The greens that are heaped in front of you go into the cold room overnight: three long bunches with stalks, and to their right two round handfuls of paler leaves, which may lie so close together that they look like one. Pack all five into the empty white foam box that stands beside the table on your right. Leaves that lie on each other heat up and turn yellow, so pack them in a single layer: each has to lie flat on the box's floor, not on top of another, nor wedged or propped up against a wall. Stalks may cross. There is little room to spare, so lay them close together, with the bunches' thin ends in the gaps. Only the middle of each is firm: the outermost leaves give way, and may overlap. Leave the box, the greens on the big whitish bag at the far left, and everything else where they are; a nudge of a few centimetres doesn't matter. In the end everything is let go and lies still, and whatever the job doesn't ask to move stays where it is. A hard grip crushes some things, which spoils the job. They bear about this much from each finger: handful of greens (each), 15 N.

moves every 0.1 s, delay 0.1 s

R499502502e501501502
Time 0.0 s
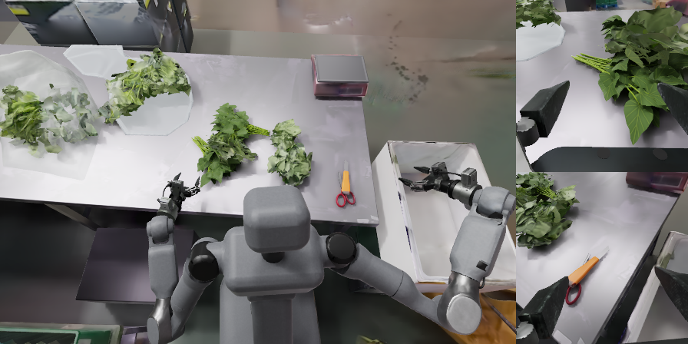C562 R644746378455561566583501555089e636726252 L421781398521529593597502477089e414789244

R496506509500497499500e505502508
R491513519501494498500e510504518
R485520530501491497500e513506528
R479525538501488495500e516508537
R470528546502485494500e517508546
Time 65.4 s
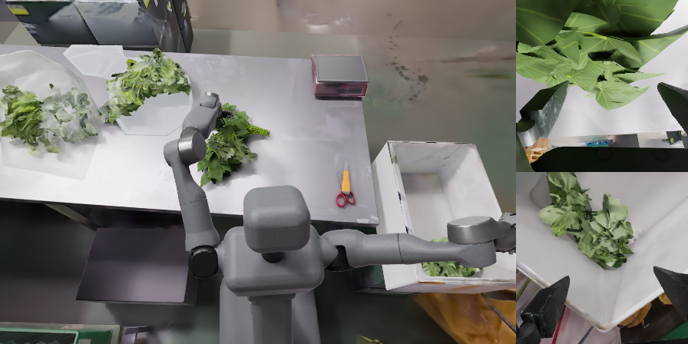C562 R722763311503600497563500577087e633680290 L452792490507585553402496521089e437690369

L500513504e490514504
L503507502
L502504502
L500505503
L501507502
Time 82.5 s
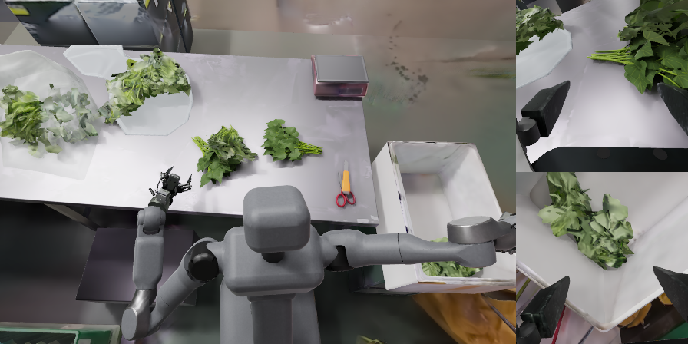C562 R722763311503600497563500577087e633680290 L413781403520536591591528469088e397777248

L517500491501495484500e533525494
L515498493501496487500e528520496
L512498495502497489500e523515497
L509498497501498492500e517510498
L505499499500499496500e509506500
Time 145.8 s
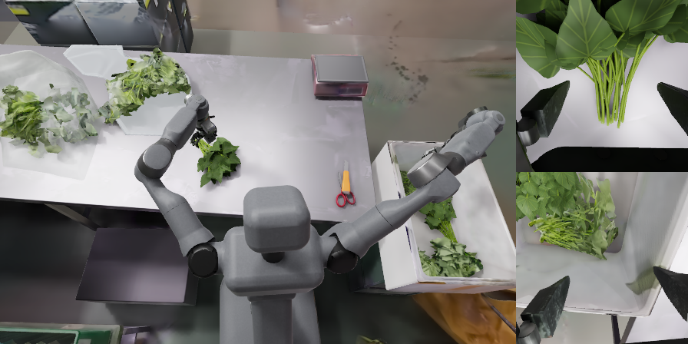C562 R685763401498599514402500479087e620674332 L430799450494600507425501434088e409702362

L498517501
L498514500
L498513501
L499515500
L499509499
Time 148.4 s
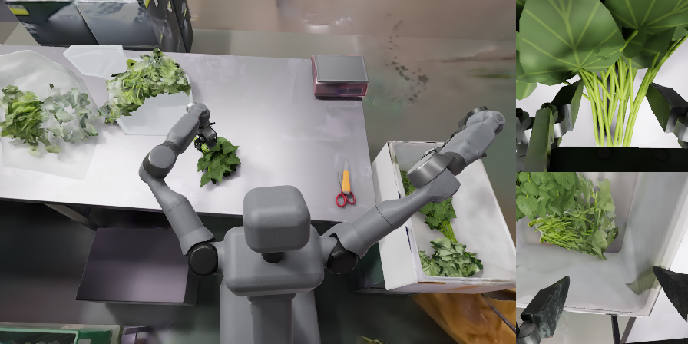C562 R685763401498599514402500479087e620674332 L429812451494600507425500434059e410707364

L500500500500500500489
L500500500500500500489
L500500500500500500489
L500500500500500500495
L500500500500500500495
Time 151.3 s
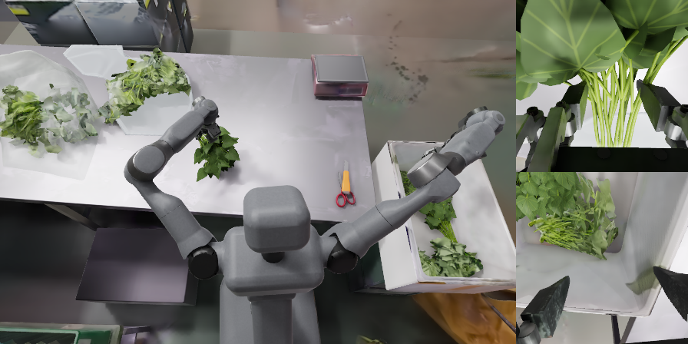C562 R685763401498599514402500479087e620674332 L431785451479594527420500440050e407690354

L536493492500519499500
L536493492500520499500
L535493492500520500500
L534494491500519500500
L533495492500519500500
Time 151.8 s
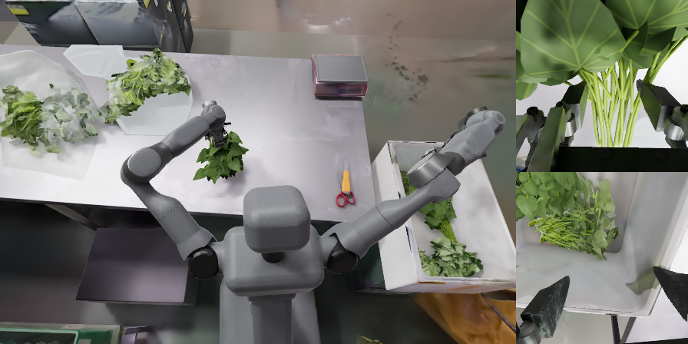C562 R685763401498599514402500479087e620674332 L449782446491594533404500474050e405687351

L531496493500519500500
L531496493500519500500
L529496492500519499500
L529497492499519499500
L528499493499519500500
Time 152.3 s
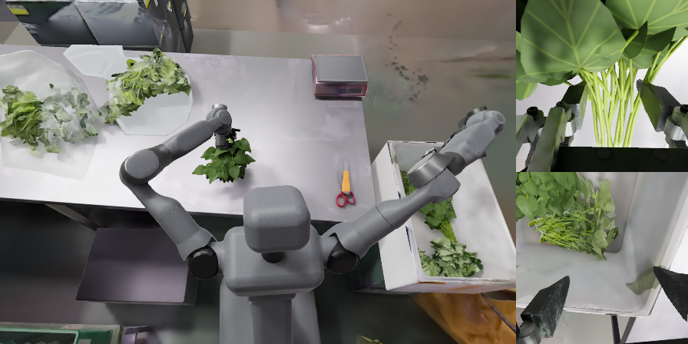C562 R685763401498599514402500479087e620674332 L462781443502594534400500505050e406686350

L528500493500519500500
L530500492500519499500e540451493
L524499492500519502500e546451493
L519500494500518503500
L522502493500517502500
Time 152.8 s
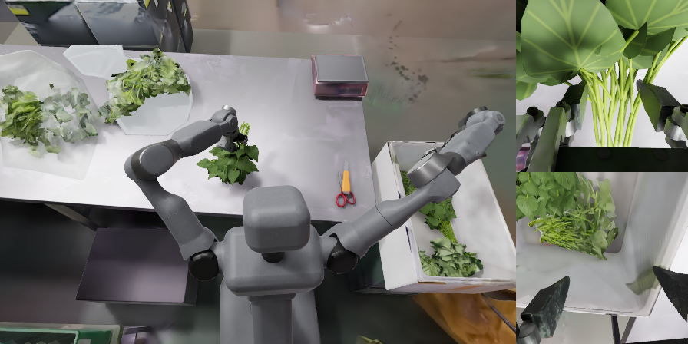C562 R685763401498599514402500479087e620674332 L479781438516594531410501543050e418674349

L525503493500517501500
L528503492500518500500e515495505
L530504492499519500500e517496506
L528504494500518501500
L530506495501517500500
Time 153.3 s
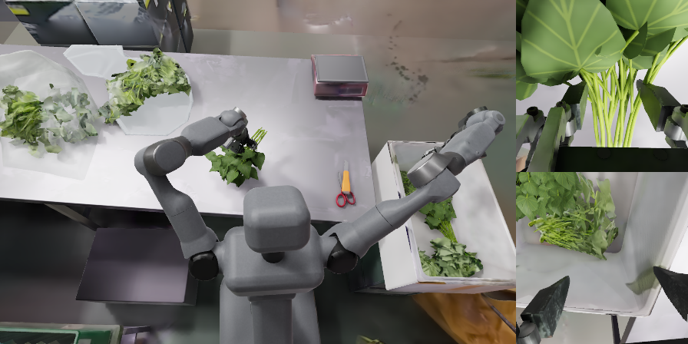C562 R685763401498599514402500479087e620674332 L491783434523594525427500568050e425671350

L536508492500518499500e525497509
L525505494499511499500e527492505
L514505498500511501500
L515507499501516501500
L515520498500512500500
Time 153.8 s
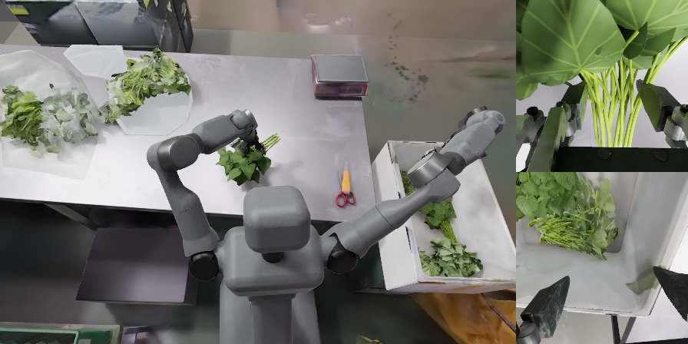C562 R685763401498599514402500479087e620674332 L504787431529594517449500586050e433672354

L511527499500505500500
L505531499
L503529499
L501518498
L503516499
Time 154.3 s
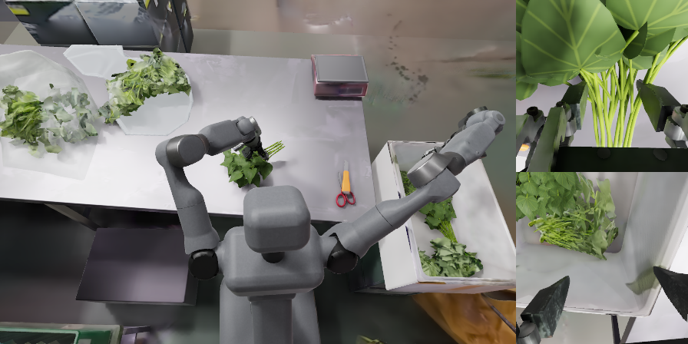C562 R685763401498599514402500479087e620674332 L508799431530594515455500590050e436678361

L504516501
L504515501
L502513501
L501512501e495511506
L501510501e494511506
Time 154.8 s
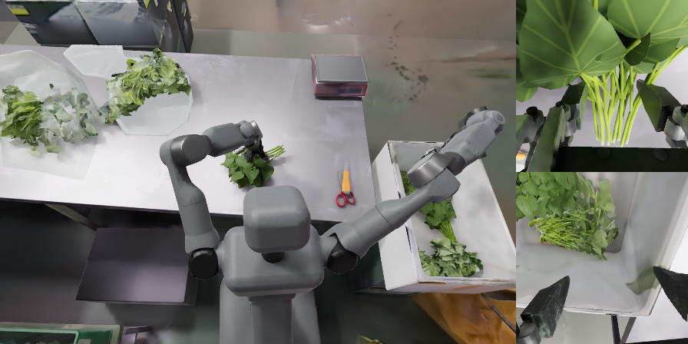C562 R685763401498599514402500479087e620674332 L509806431530594515456500590050e437682364

L501505500
L502505500
L502506500
L502508500
L502508500
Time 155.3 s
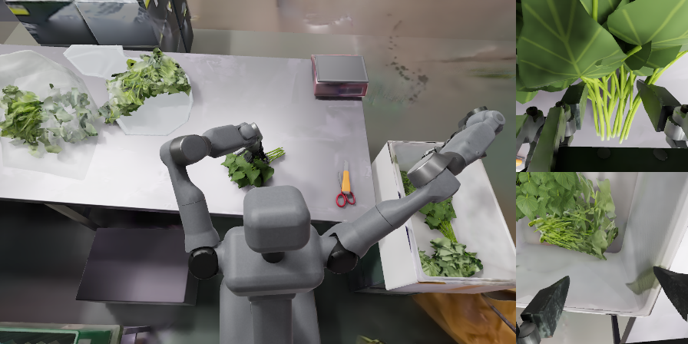C562 R685763401498599514402500479087e620674332 L509809431530594515455500589050e436685365

L502506500
L502503500e496505502
Le496504501
hold
hold
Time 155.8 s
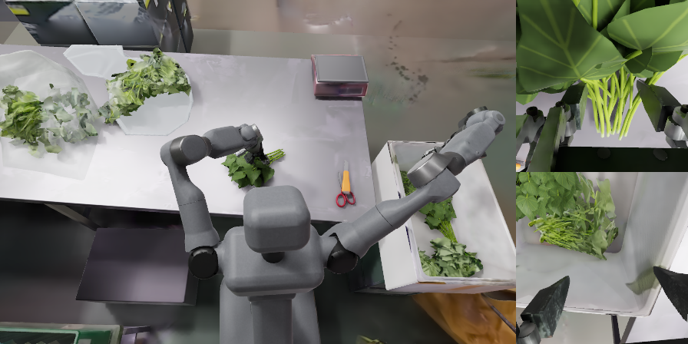C562 R685763401498599514402500479087e620674332 L509811431530594515456500590050e435687366

hold
L501499500500500499522
L500499500500500500522
L500500500500500500517
L500500499500500500506
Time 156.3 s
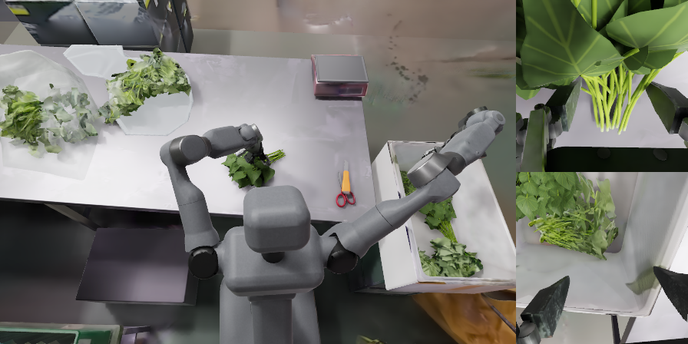C562 R685763401498599514402500479087e620674332 L510811431531594515455500590068e435687366

hold
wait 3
L500488500
L500476500
L500464501
L499459500
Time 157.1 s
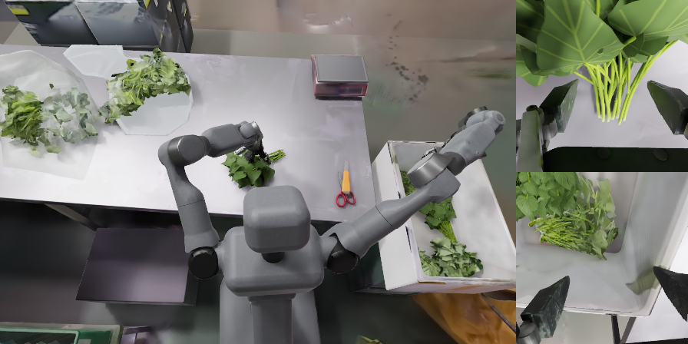C562 R685763401498599514402500479087e620674332 L510805431531594515455500590071e435683364

L497453500501500500518
L495450499501500500518
L495449499501501500513e507470476
L496450500e512470476
L495470503
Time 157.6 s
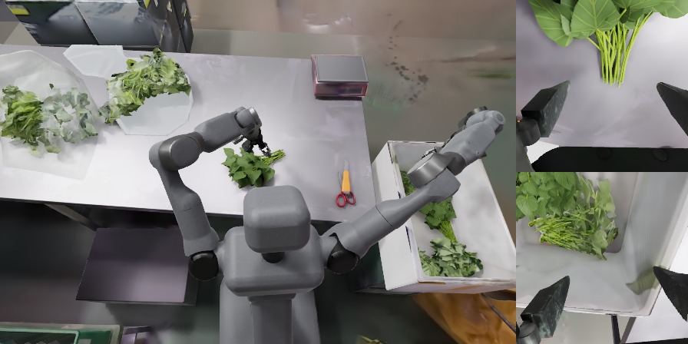C562 R685763401498599514402500479087e620674332 L509778429532594514457501590088e434671354

L496491503
L497503500
L498502500
L499502499
L498502500
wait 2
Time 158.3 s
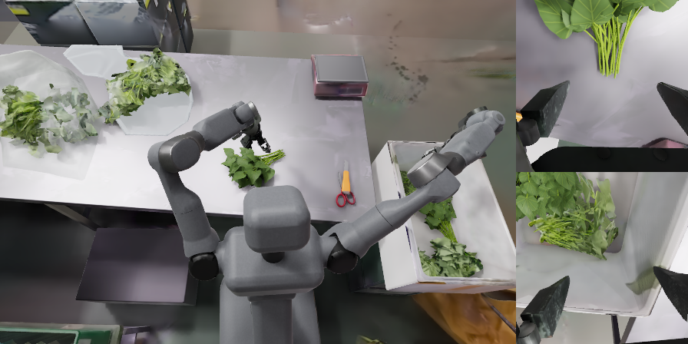C562 R685763401498599514402500479087e620674332 L508776430531594515456500590088e435668351

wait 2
L500499500500499499500e499500500
L500496501500498497500e494501499
L499492502500497493500e486502496
L499487505501495489500e478503494
L498482506501493486500e472504491
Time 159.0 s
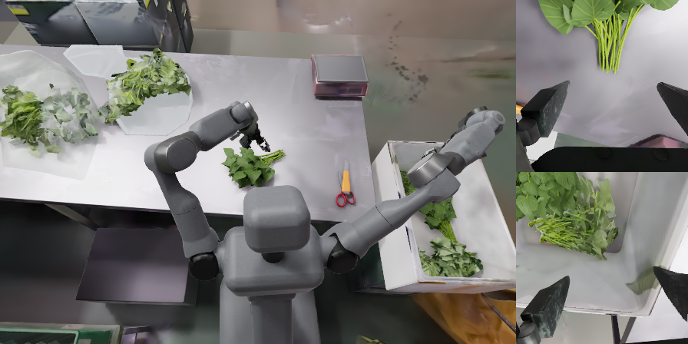C562 R685763401498599514402500479087e620674332 L507774431537592516453503588088e431668350

L496477507501491483500e466506487
L493472510502489480500e460509484
L490467512503487478500e456512480
L485462513503485476500e453516476
L480456514503483473500e451520472
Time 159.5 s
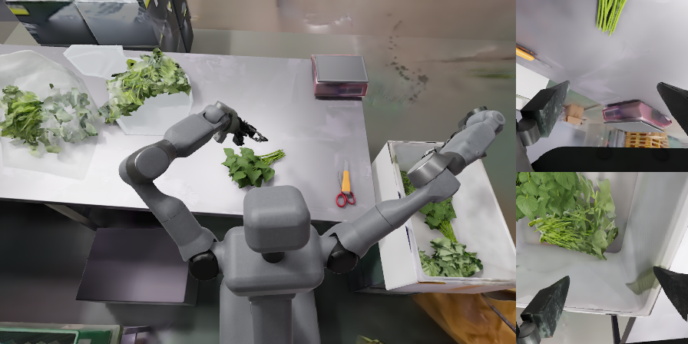C562 R685763401498599514402500479087e620674332 L503758438564571530439523576088e409675341

L471453516503481471500e450525468
L461452517503479470500e451530464
L451452516502477469500e453535459
L440454514501476468500e456540455
L430458510500474467500e460544452
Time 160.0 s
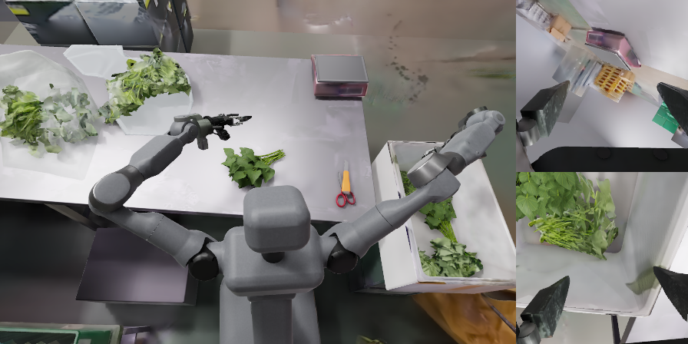C562 R685763401498599514402500479087e620674332 L483736447574534558435555552088e386689325

L420466506499473466500e465549448
L414477499497473466500e471553447
L409490492494472465500e478557445
L411501484493473464500e486560445
L416515477492475463500e494561446
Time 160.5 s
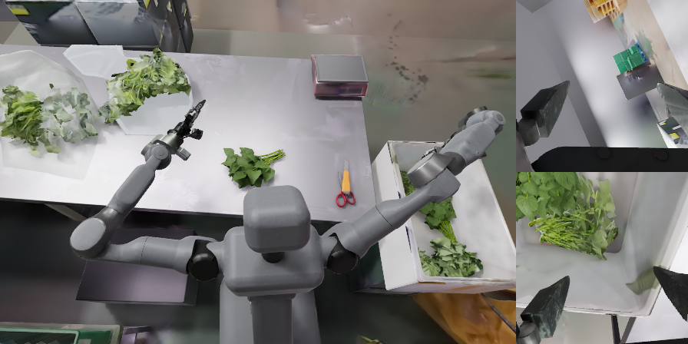C562 R685763401498599514402500479087e620674332 L437725450545501589464592517088e370716299

L422528470491477463500e502562447
L433541464489479463500e510561448
L447549460488482463500e517562451
L464553458489485463500e523560455
L478554458489487463500e529556459
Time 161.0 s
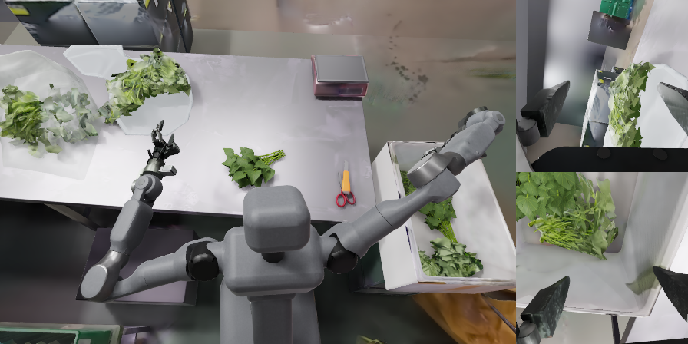C562 R685763401498599514402500479087e620674332 L399745435507506600529595492088e372747272

L494554458489491463500e534552463
L508549460491493465500e538549466
L517542463492495467500e540544471
L527535467493497468500e541540476
L531526470494498471500e541535480
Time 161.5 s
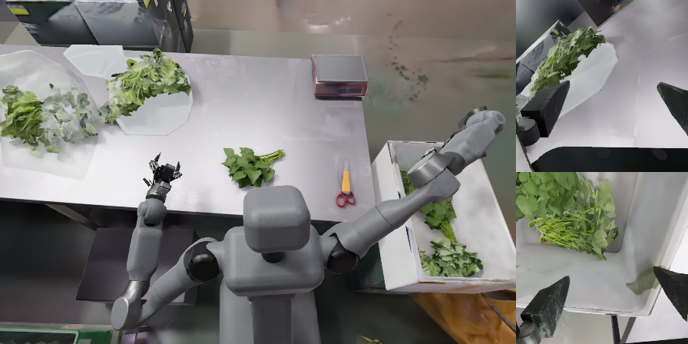C562 R685763401498599514402500479087e620674332 L399772414503526596582555483088e390772254

L535518474496500474500e539530483
L534511478498501476500e537525486
L532507482498502479500e533521490
L528503485499502483500e528517493
L522499489500501487500e523513494
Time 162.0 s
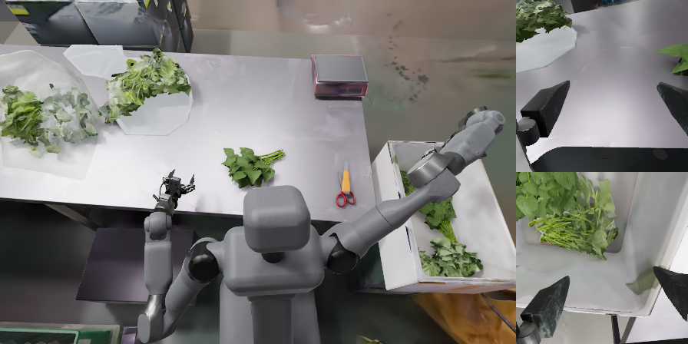C562 R685763401498599514402500479087e620674332 L415781401517531594597513478088e407786245

L517498492500501491500e517509497
L511498495500501494500e510506499
L504498498e504503500
L501498500
hold
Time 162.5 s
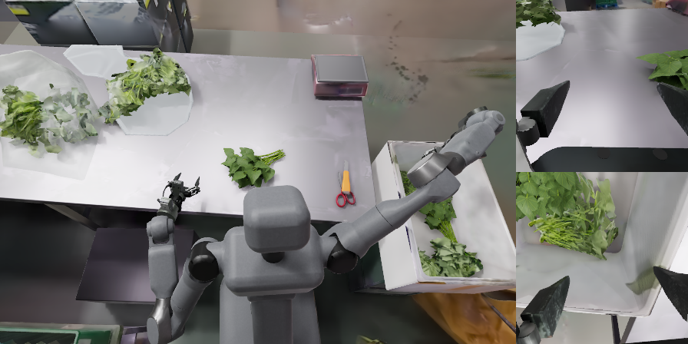C562 R685763401498599514402500479087e619673331 L421781398521529593597502477088e414789243

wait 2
R486502501
R472503503501500499500
R462503504502500500500
R459503503502499500500
R460504503e477478494
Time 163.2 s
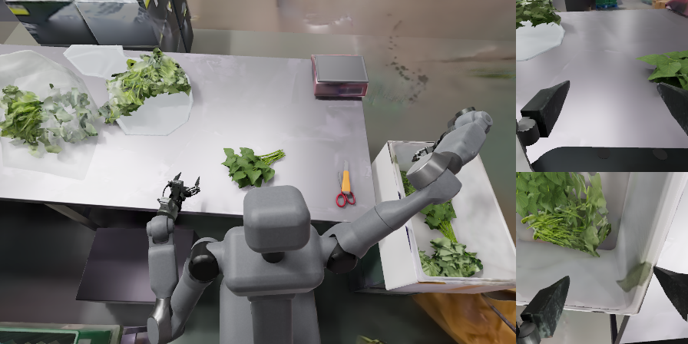C562 R675764403500599516402503480087e614667328 L421781398521529593597501477088e414789244

R459504503502499500500e473479498
R464505500
R463506499500500499500
R473503501
R471503502501499500500e478489502
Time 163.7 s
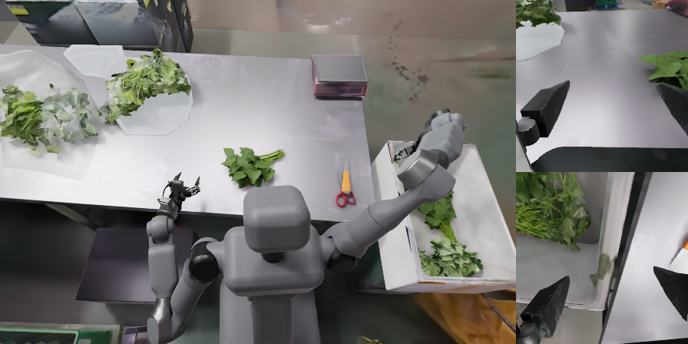C562 R658766405501598518402505480087e604658326 L421781398521529593597501477088e414789244

R468504503e472487504
R465506500500500499500
R476505499
R472503501501502501500e478492503
R468503504501504501500e472491505
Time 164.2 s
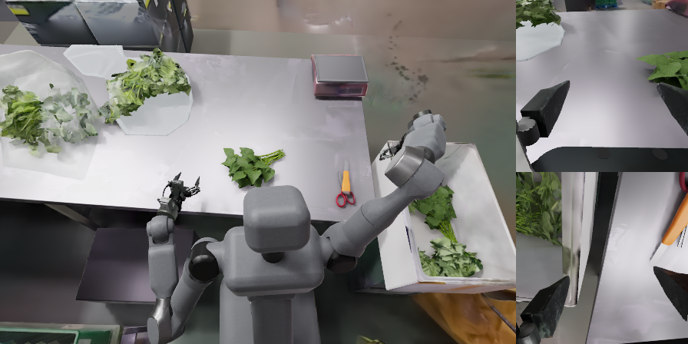C562 R643768408501598521402505481087e594653326 L421781398521529593597501477088e414789244

R465506500500504500500
R475506499
R473504500499504501500
R468503503500507502500e477495504
R461505504500507503500e474495504
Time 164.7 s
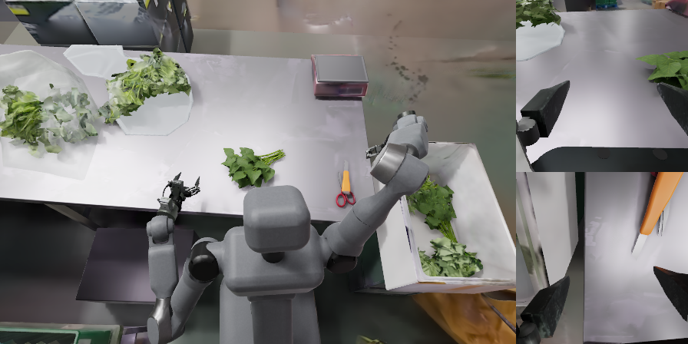C562 R628769410502597522401504490087e584650327 L421781398521529593597501477088e414789244

R475505500499505501500
R475505500500504501500
R469505502500506502500
R462506501500507502500
R475505501500504501500e494498496
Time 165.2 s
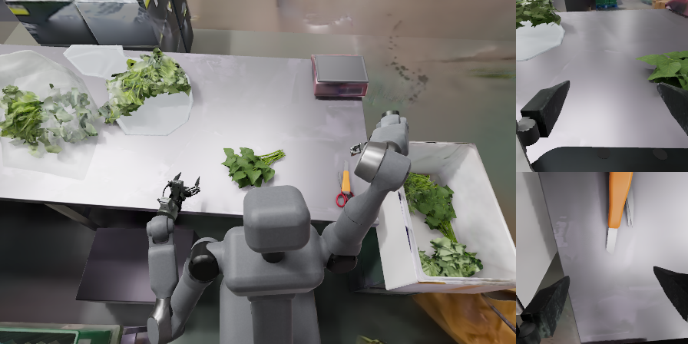C562 R611771413501597524400499504087e573648329 L421781398521529593597501477088e414789244

R475505499499504501500e500498495
R466504503500507503500
R460504504500507503500
R475504501500504501500e502498495
R477505499499505501500e509499495
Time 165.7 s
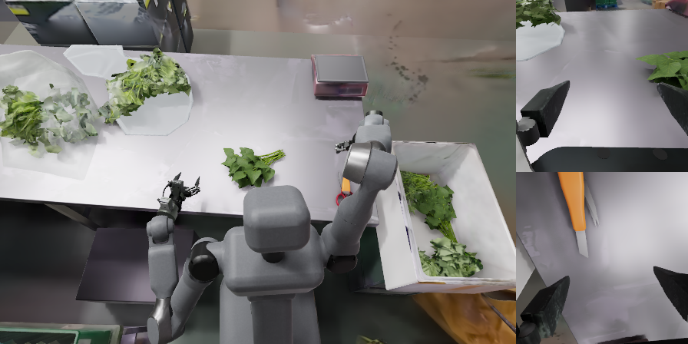C562 R598772415501597524401497514087e566647329 L421781398521529593597501477088e414789244

R465504503499508504500
R460504504498507503500
R475505501498504501500e499500501
R477505500498505501500e506500500
R465504503498509504500
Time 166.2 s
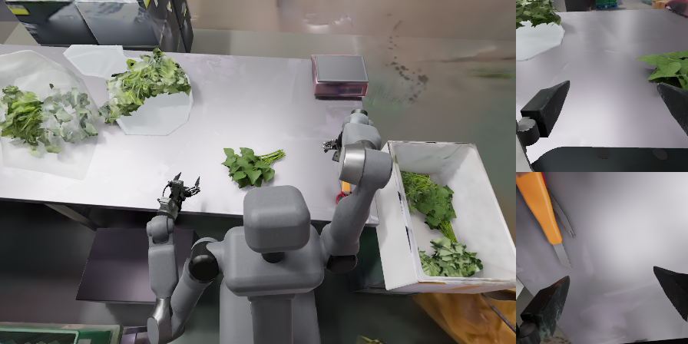C562 R585774416500598522404494527087e563647329 L421781398521529593597501477088e414789244

R461504504497509502500
R477504502498505500500e499501503
R477504502499505501500e507501502
R465503503498508504500
R461504504498508503500
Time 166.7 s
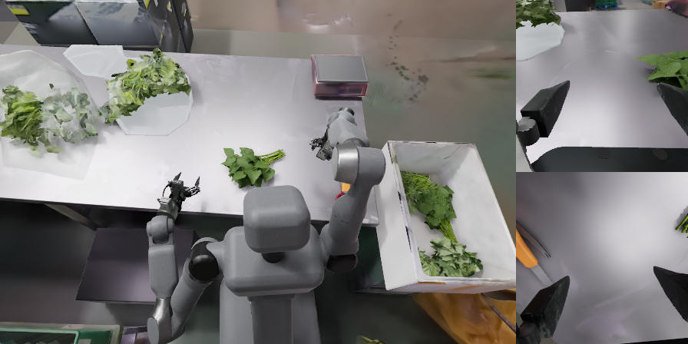C562 R569776418498598519410490542087e560648331 L421781398521529593597501477088e414789244

R476504503498505501500e507502505
R475504502498506501500e510502506
R466504504498509503500
R460505504498508503500
R476504503499505501500e509503508
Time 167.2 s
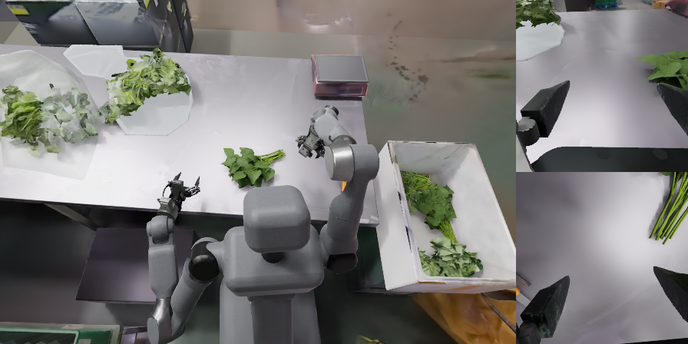C562 R554778421497599517418488556087e557650334 L421781398521529593597501477088e414789244

R474504502498505501500e512504510
R466504503497509502500
R459504504496509501500
R474503503497505499500e507508515
R473504504498505500500e512509517
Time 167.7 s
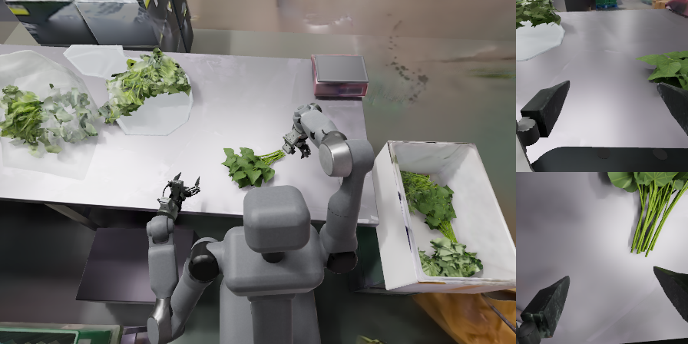C562 R540779423498599512427490568087e556653340 L421781398521529593597501477088e414789244

R466505503497509502500
R459505503496509501500
R474503503498505499500e504511517
R473504503498505500500e509513520
R465504502496509502500
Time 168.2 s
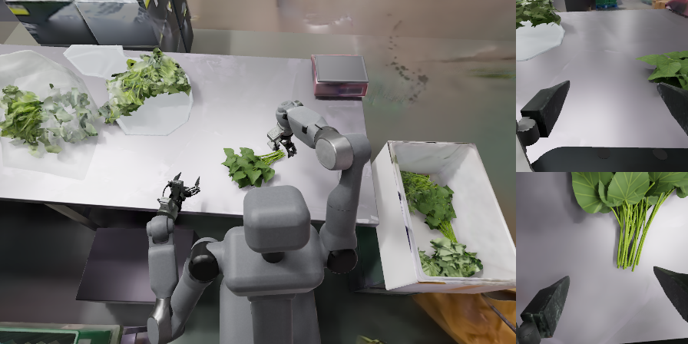C562 R526781425501600508438494578087e557658348 L421781398521529593597501477088e414789244

R461505503496509501500
R473504504498506500500e500516519
R477503502498505500500e506515518
R477503501498505501500
R478503501498504501500
